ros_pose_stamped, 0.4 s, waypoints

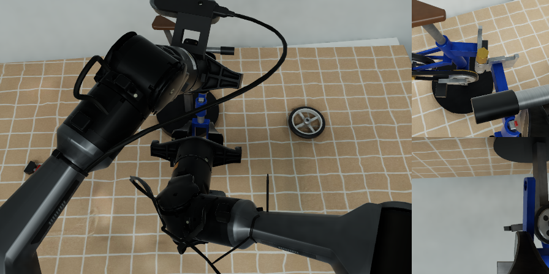R 366 -9 157, 84 -19 -50, 22 98 -1, 30. L 393 -16 296, 59 -31 -75, -42 -91 5, 11. Camera 12 26 776, 48 -6 -88, -13 -99 0
right_pose: {position: {x: 0.3656, y: -0.0092, z: 0.1569}, orientation: {x: 0.093, y: 0.861, z: -0.057, w: 0.497}}
right_gripper: {position: 0.0303}
left_pose: {position: {x: 0.3927, y: -0.0160, z: 0.2956}, orientation: {x: 0.915, y: -0.191, z: 0.341, w: 0.100}}
left_gripper: {position: 0.0107}

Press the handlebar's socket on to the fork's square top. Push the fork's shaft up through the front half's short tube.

right_pose: {position: {x: 0.3672, y: -0.0094, z: 0.1710}, orientation: {x: 0.094, y: 0.858, z: -0.062, w: 0.501}}
right_gripper: {position: 0.0000}
left_pose: {position: {x: 0.3928, y: -0.0161, z: 0.2953}, orientation: {x: 0.915, y: -0.188, z: 0.343, w: 0.104}}
left_gripper: {position: 0.0000}
